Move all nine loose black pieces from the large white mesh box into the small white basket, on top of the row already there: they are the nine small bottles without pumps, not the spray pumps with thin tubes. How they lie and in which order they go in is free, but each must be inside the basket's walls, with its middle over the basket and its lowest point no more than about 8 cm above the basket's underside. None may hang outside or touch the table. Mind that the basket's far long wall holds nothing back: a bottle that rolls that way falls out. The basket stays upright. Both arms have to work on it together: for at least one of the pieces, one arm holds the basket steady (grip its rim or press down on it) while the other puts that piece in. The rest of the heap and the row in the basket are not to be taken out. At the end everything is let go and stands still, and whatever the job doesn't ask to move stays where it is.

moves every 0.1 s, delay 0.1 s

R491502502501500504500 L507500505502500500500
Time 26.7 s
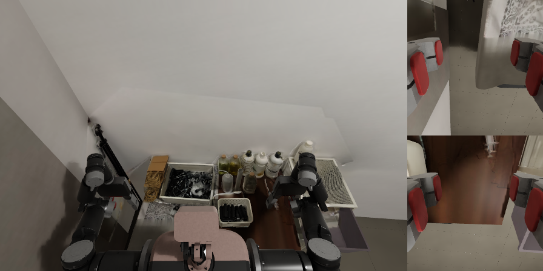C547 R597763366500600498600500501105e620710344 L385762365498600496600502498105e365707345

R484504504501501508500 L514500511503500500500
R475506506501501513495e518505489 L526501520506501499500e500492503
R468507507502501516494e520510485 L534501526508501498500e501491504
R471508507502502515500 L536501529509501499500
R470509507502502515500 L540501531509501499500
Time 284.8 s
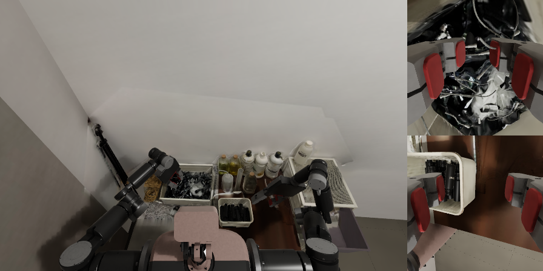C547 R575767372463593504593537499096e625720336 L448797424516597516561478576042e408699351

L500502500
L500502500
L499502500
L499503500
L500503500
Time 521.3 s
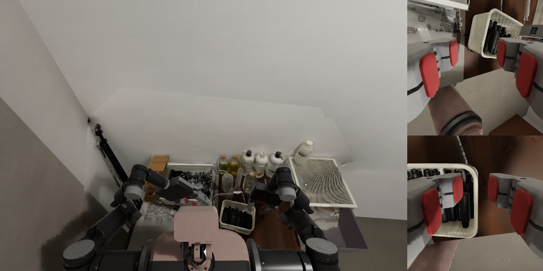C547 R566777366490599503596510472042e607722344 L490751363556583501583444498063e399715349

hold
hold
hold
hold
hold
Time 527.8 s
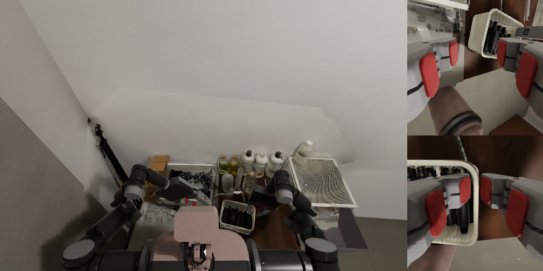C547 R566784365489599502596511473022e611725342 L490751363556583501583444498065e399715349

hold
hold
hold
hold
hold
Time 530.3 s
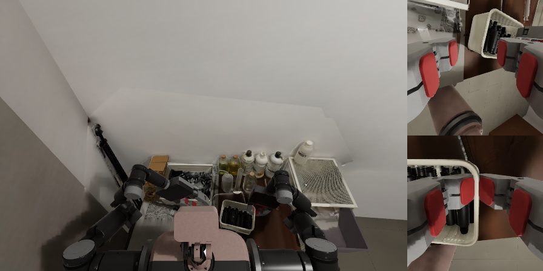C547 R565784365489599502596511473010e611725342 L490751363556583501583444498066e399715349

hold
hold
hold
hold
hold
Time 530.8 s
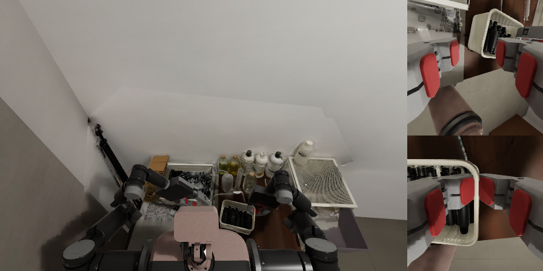C547 R565784365489599502596511473010e611725342 L490751363556583501583444498062e399715349

hold
hold
hold
hold
hold
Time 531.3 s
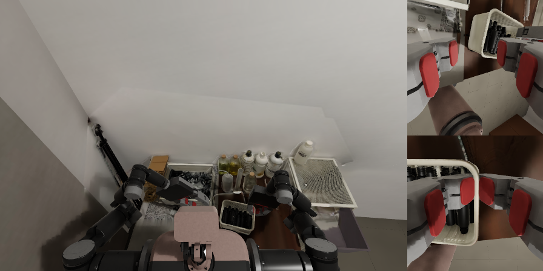C547 R565784365489599502596511473010e611725342 L490751363556583501583444498066e399715349

hold
hold
hold
hold
hold
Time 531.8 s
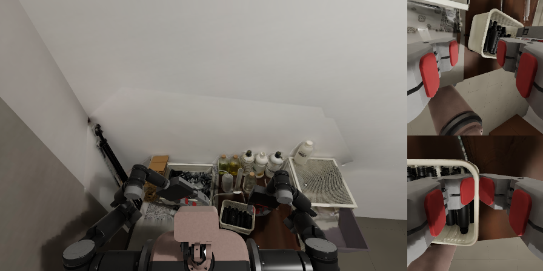C547 R565784365489599502596511473010e611725341 L490751363556583501583444498065e399715349

hold
hold
hold
hold
hold
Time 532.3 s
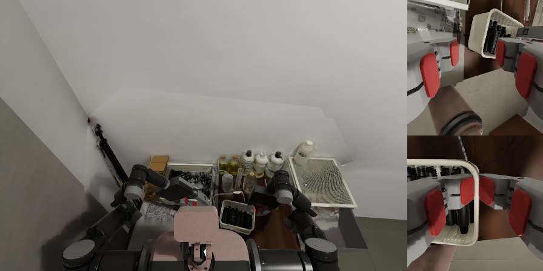C547 R565784365489599502596511473010e611725341 L490751363556583501583444498064e399715349

hold
hold
hold
hold
R499500501
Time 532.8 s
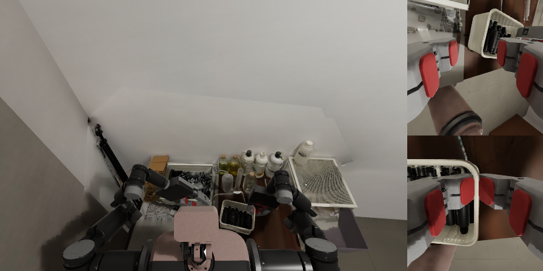C547 R565784365489599502596511473010e611725342 L490751363556583501583444498064e399715349

R499500502500499499500
R499500503
hold
R500500502501499500500
R499500502
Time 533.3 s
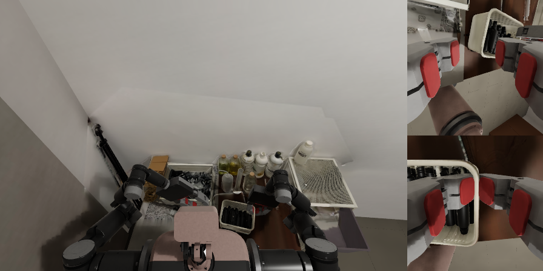C547 R565784365490599502596510474010e611725342 L490751363556583501583444498063e399715349

R499501502500499500500
R499500502
R500500502500499500500
R499500502500498500500
R499500503
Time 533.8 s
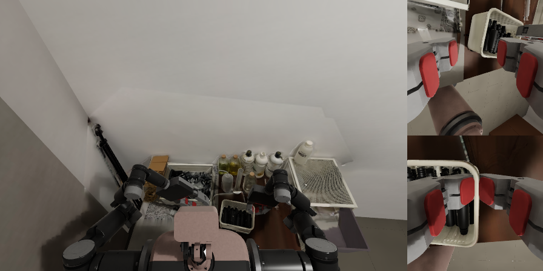C547 R565784366490599502597511477010e611724342 L490751363556583501583444498066e399715349

R499500503500499500500
R499500502
R499500502500498500500
R499500502
hold
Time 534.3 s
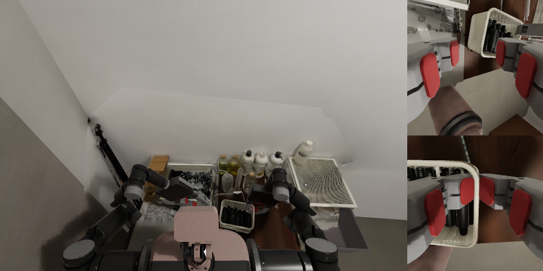C547 R564785367490599501597511479010e611724342 L490751363556583501583444498062e399715349

R499500502500499500500
R499500503e503495502
R499500503500498500500e503495502
R500500502
R499500502
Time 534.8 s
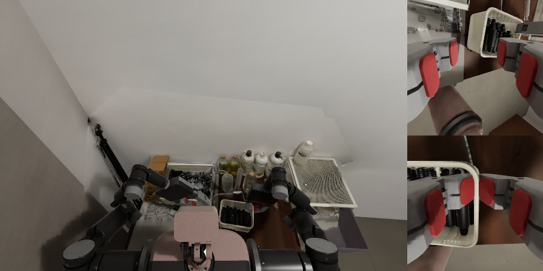C547 R564784369489599502598511481010e611723343 L490751363556583501583444498066e399715349

R499500502500499500500
R499500502
R499500502500499500500
R500500502500498500500
R499500502
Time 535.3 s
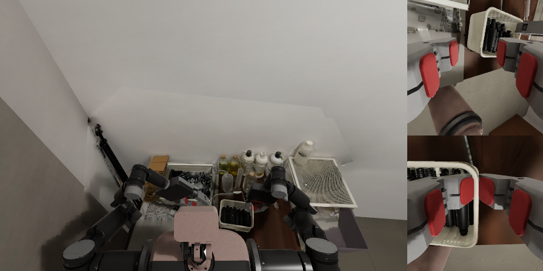C547 R563785369489599501598511483010e611722343 L490751363556583501583444498063e399715349

R499500502
R499500502500498500500
R499500503
R499500503
R499500502500499500500
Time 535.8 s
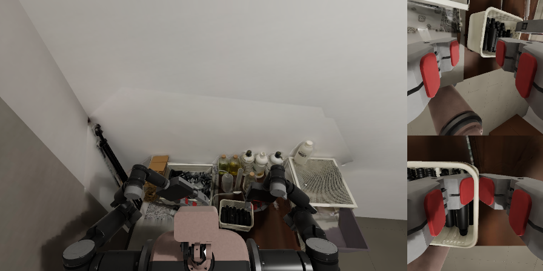C547 R563785370489599501598511485010e611722344 L490751363556583501583444498064e399715349

R499500501
R499500502500498500500
R499500503
R499500502
R499500502500499500500
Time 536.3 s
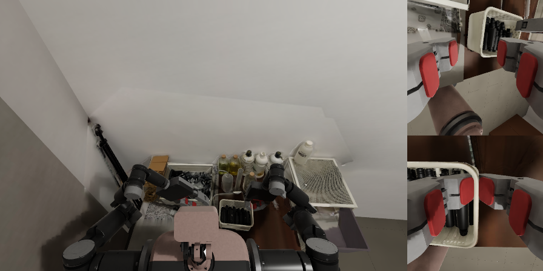C547 R563785371489599500599511487010e610721344 L490751363556583501583444498064e399715349

R499500502
R499500503500498500500
R498500503
hold
R499500501
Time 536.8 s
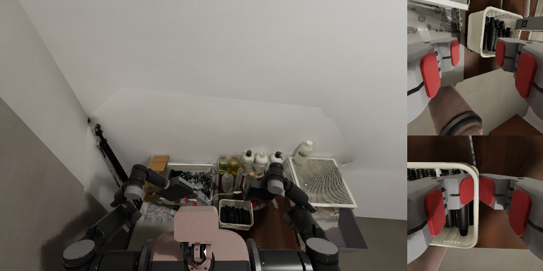C547 R562785373489599500599511489010e610720345 L490751363556583501583444498063e399715349

R499500502500499500500
R499500503500498500500
R499500502
R499500502500499500500
R499500503
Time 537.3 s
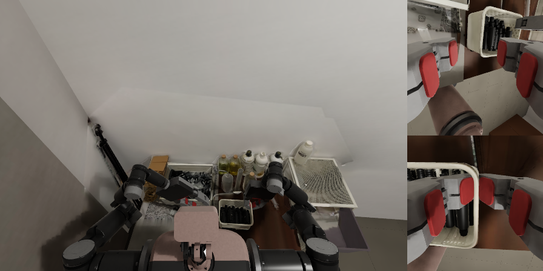C547 R562785374489599500599511491010e609720345 L490751363556583501583444498066e399715349

R499500502500499500500
R499499501
R499500502500498500500
R499500503
R499500502
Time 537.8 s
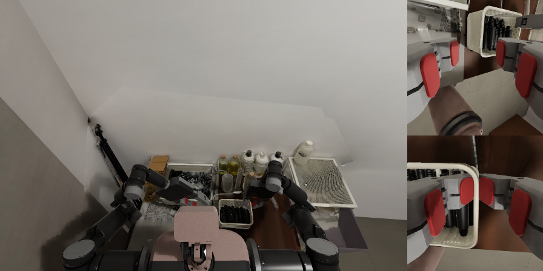C547 R561785375489599500599511493010e609719345 L490751363556583501583444498062e399715349

R499500502500499500500
R498500502500498500500
R498500502
R499500503500499500500
hold
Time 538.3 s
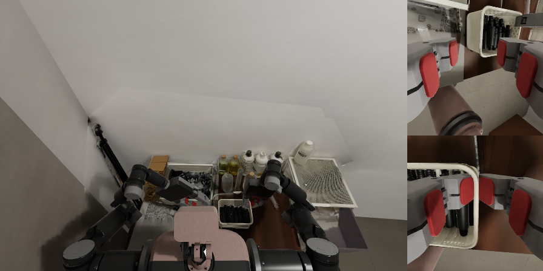C547 R561785376489599499599511495010e608718346 L490751363556583501583444498066e399715349

hold
hold
hold
hold
hold
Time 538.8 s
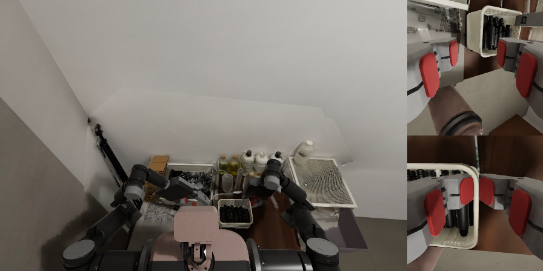C547 R561785376489599499599511496010e608718346 L490751363556583501583444498063e399715349

hold
hold
hold
hold
hold
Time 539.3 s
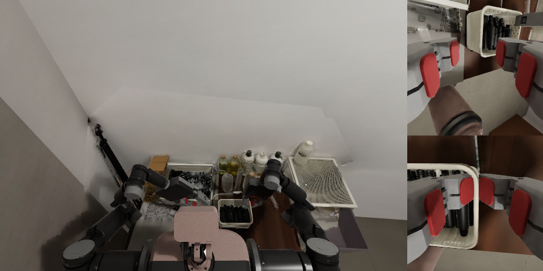C547 R561785376489599499599511496010e608718346 L490751363556583501583444498064e399715349

hold
hold
hold
hold
hold
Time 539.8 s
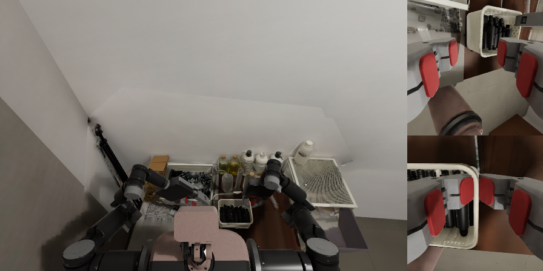C547 R561785376489599499599511496010e608718346 L490751363556583501583444498064e399715349

hold
hold
hold
hold
hold
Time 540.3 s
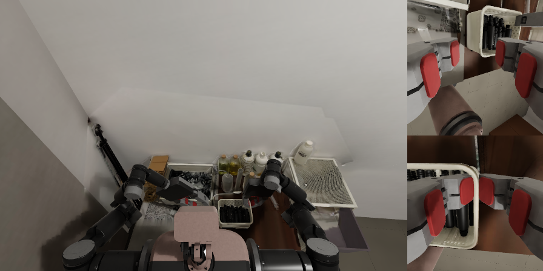C547 R561785376489599499599511496010e608718346 L490751363556583501583444498063e399715349

hold
hold
hold
hold
hold
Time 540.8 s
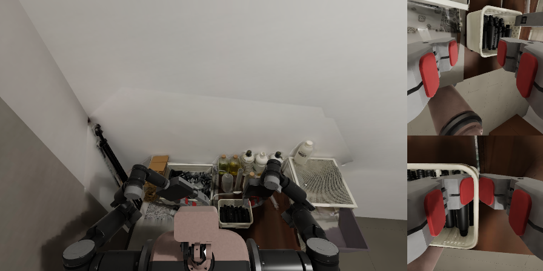C547 R561785376489599499599511496010e608718346 L490751363556583501583444498066e399715349

hold
hold
hold
hold
hold
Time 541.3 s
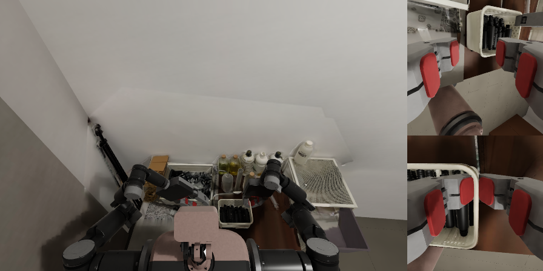C547 R561785376489599499599511496010e608718346 L490751363556583501583444498062e399715349

hold
hold
hold
hold
hold
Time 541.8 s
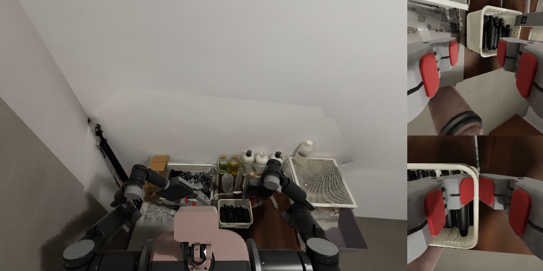C547 R561785376489599499599511496010e608718346 L490751363556583501583444498066e399715349

hold
hold
hold
hold
hold
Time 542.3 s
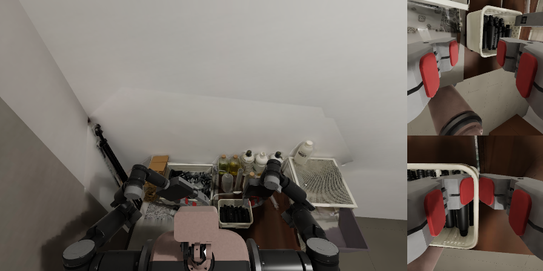C547 R561785376489599499599511496010e608718346 L490751363556583501583444498063e399715349

hold
hold
hold
hold
hold
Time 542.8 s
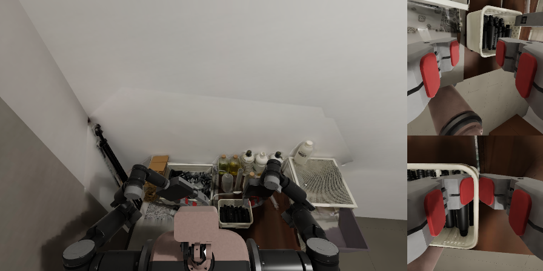C547 R561785376489599499599511496010e608718346 L490751363556583501583444498064e399715349

hold
hold
hold
hold
hold
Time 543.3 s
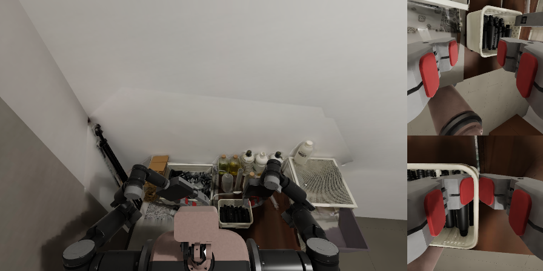C547 R561785376489599499599511496010e608718346 L490751363556583501583444498064e399715349

hold
hold
hold
hold
hold
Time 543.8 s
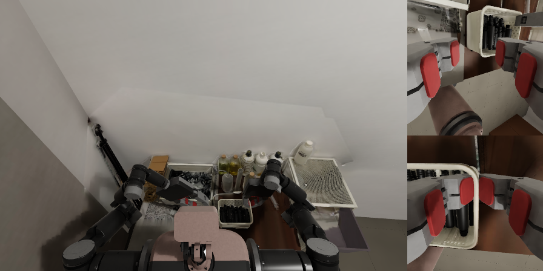C547 R561785376489599499599511496010e608718346 L490751363556583501583444498063e399715349

hold
hold
hold
hold
hold
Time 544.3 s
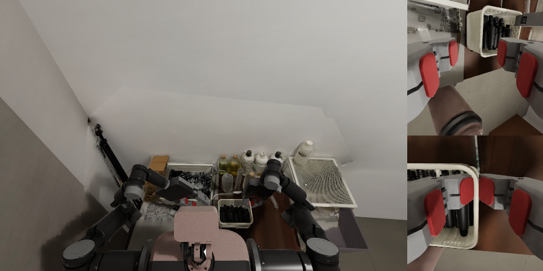C547 R561785376489599499599511496010e608718346 L490751363556583501583444498066e399715349

hold
hold
hold
hold
hold
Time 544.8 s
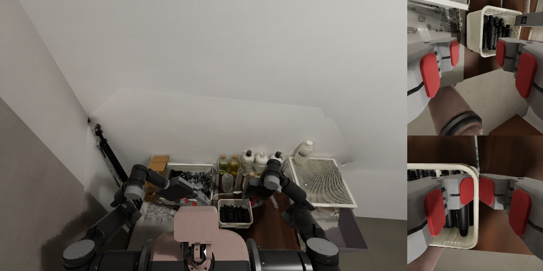C547 R561785376489599499599511496010e608718346 L490751363556583501583444498062e399715349

hold
hold
hold
hold
hold
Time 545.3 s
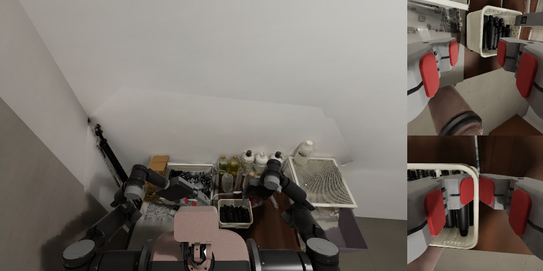C547 R561785376489599499599511496010e608718346 L490751363556583501583444498066e399715349

hold
hold
hold
hold
hold
